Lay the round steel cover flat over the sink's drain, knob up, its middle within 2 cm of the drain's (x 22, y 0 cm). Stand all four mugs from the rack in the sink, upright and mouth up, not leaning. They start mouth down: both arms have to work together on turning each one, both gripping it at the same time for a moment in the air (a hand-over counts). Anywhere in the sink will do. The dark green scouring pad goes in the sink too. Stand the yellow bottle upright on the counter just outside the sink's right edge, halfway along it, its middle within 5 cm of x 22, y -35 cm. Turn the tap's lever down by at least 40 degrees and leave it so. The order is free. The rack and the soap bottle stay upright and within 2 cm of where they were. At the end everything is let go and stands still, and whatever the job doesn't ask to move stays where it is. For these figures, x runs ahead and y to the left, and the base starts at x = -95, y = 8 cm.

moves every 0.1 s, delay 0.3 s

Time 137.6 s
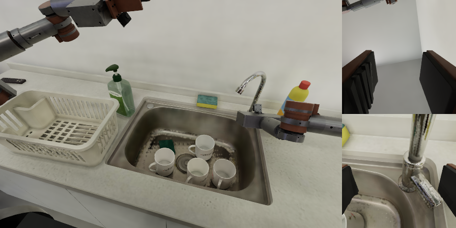C543 R582622380509553585599500489071e649566301 L484516358594489468528475593034e353557348 E515542

R491504497
R489505496
R490505497
R498495494
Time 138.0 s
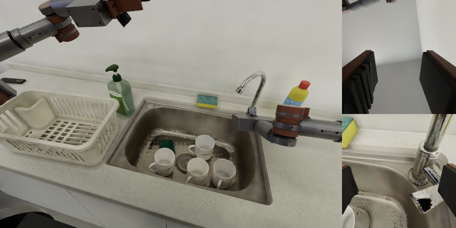C543 R577624379509553585599500490071e645568303 L484516358594489468528475593034e353557348 E515542

R505485491
R510471486
R513461481
R514457481
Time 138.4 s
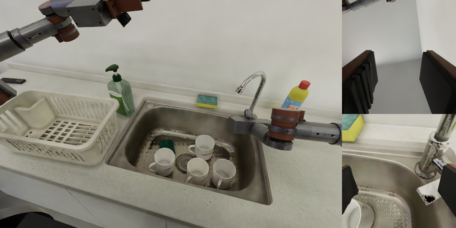C543 R574624376508553584600500490071e643567304 L484516358594489468528475593034e353557348 E515542

R514457481
R511467486
R507477491
R504490495
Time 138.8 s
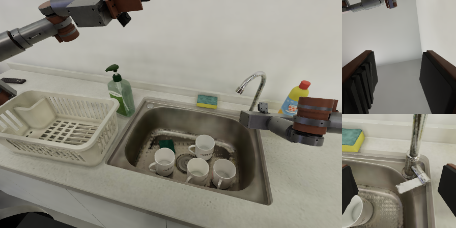C543 R580609368508554584600500490071e650558301 L484516358594489468528475593034e353557348 E515542

R501497499
Re499495500
Re499495500
hold
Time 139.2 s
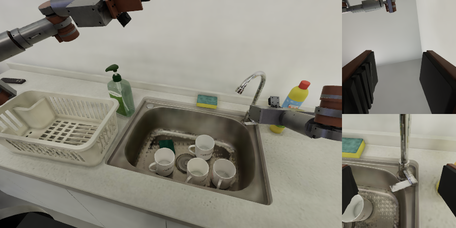C543 R582601365508553584600501490071e653552299 L484516358594489468528475593034e353557348 E515542

hold
hold
R503504501499503499500e495498503
R510514504497510498500e482497509
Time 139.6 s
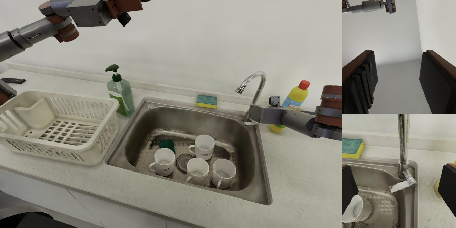C543 R583601365508553584599501490071e652551299 L484516358594489468528475593034e353557348 E515542

R517524505497519496500e466496517
R523524504500527493500e450494522
R525514501505531490500e440493522
R523499498511531488500e435492518
R517484495517528487500e436492513
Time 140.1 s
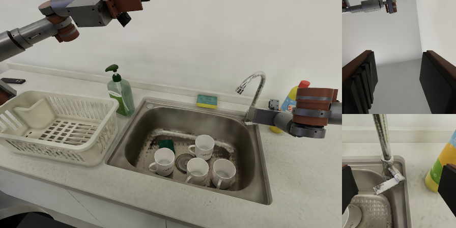C543 R589608366529555579595496468072e642550303 L484516358594489468528475593034e353557348 E515542

R510474493520523488500e441493507
R503473493518517490500e453495503
R499480495512510493500e471497501
R498492498505503497500e488499500
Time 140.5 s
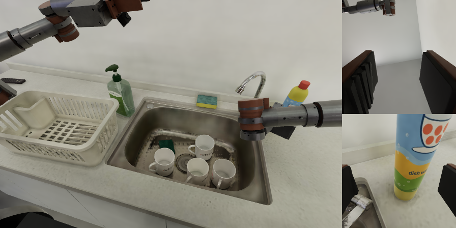C543 R599606365569532564569494428072e618547309 L484516358594489468528475593034e353557348 E515542

hold
hold
hold
hold
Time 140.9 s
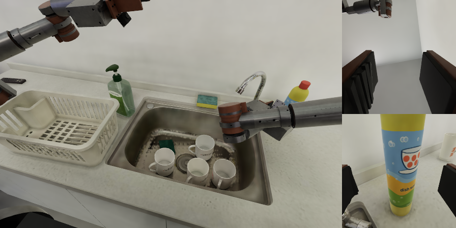C543 R599600363579518559560500420072e607546310 L484516358594489468528475593034e353557348 E515542

R514502510e508495499
R542508527e521487497
R551507528e524485496
R529501512e513491497
R508499502
hold
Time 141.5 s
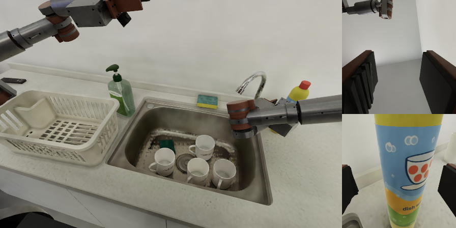C543 R610602370579517559560500420072e610544309 L484516358594489468528475593034e353557348 E515542

hold
hold
R500499500500500500470
R500499500500500500470
R500500500500500500488
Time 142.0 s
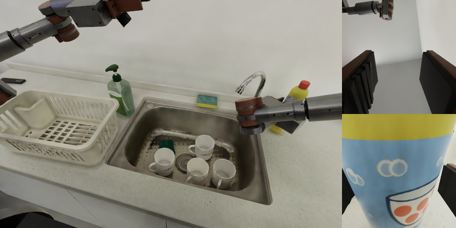C543 R615602372580517558559500419072e613542309 L484516358594489468528475593034e353557348 E515542

R500500500500500500493
R500500500500500501494
R500500500500500501494
R500492500500500500504
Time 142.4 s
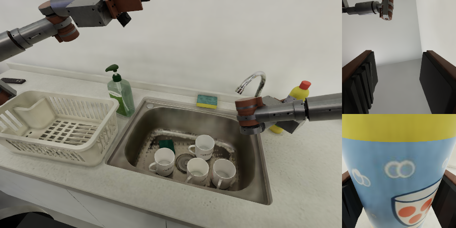C543 R615602372579517558559500419048e613541309 L484516358594489468528475593034e353557348 E515542

R500485500
R500474500
R500465500
R500470501
R500479501
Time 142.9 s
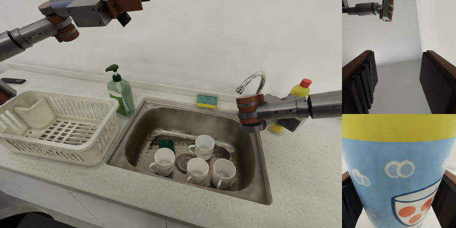C543 R614598372579518559560499420048e614538308 L484516358594489468528475593034e353557348 E515542

R500490500
R500496500
hold
hold
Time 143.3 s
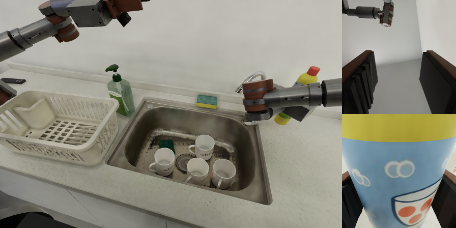C543 R614588372579518559560499420048e615532306 L484516358594489468528475593034e353557348 E515542

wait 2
R497505494e498501501
R488516477500498501500e493503502
R480527458499496501500e487506503
R479530446499495500500e482508504
R483526444500495499500e481509504
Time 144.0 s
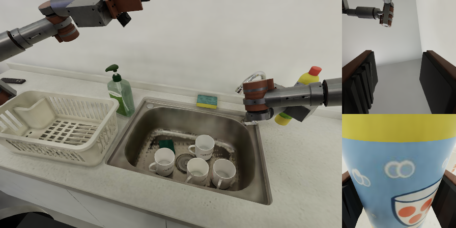C543 R613589369579518559559500420048e614531306 L484516358594489468528475593034e353557348 E515542

R490518452499495499500e484508503
R495509469499497499500e490504501
R498503488e495502501
R500501498
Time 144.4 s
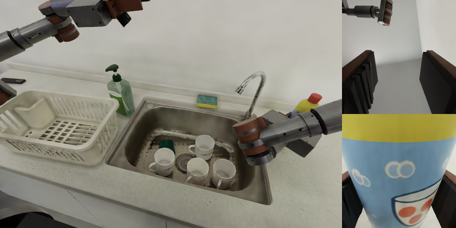C543 R606600347575519564565500424048e608534307 L484516358594489468528475593034e353557348 E515542

hold
hold
hold
R500500500500500500525
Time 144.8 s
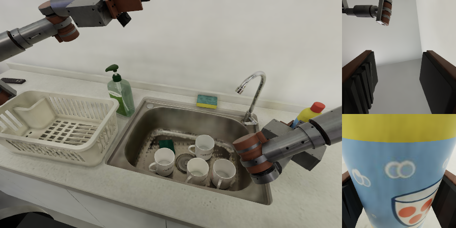C543 R605602342574518565566499425048e606535307 L484516358594489468528475593034e353557348 E515542

R500500500500500500525
R500500500500500500509
hold
hold
hold
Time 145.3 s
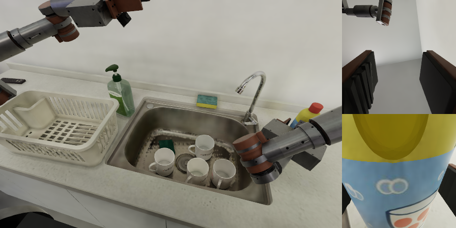C543 R606601342574518565566499425072e606535307 L484516358594489468528475593034e353557348 E515542

R495494496
R491488493
R485478488
R480471483
R478468483e479470487
R478468483e477467484
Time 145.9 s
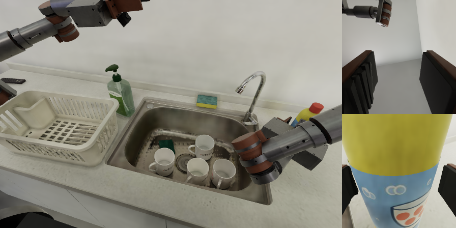C543 R603597340574517565566500425072e604532306 L484516358594489468528475593034e353557348 E515542

R483474487
R488484492
R494493496
R499498499e495492495
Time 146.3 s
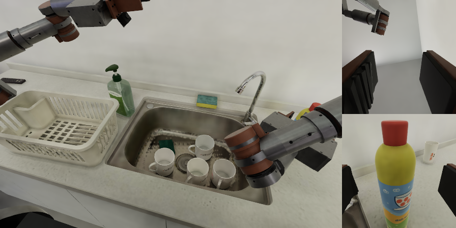C543 R595585333574518565566500425072e597522301 L484516358594489468528475593034e353557348 E515542

Re496493496
hold
hold
hold
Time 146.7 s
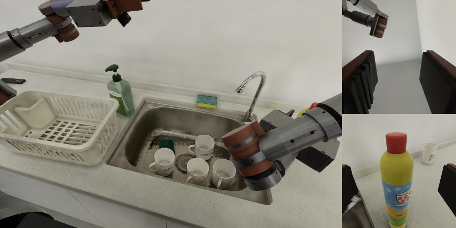C543 R593582331574518565566500425072e595519299 L484516358594489468528475593034e353557348 E515542

hold
hold
hold
hold
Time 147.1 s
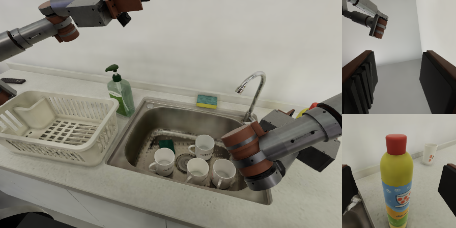C543 R593582331574518565566500425072e595519299 L484516358594489468528475593034e353557348 E515542

hold
hold
hold
hold
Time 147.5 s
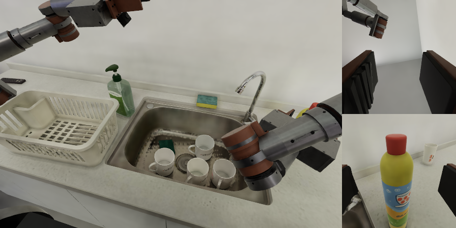C543 R593582331574518565566500425072e595519299 L484516358594489468528475593034e353557348 E515542

hold
hold
hold
hold
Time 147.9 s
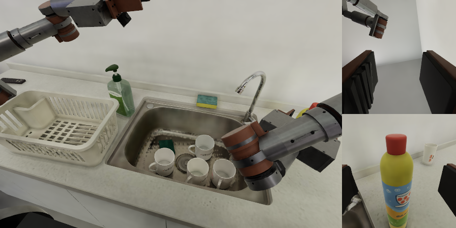C543 R593582331574518565566500425072e595519299 L484516358594489468528475593034e353557348 E515542

done
